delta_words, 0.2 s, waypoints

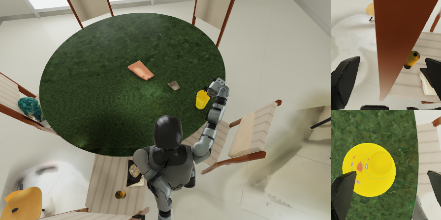R 270 851 570, 15 92 37, 75 14 -65, 81. L -185 988 -131, -88 48 6, 3 -8 100, 78. Camera 1029, -2 88 48, 100 2 0

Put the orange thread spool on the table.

R right 0 open 1 L right 3 up 5 near 3 tipright 1 open 4
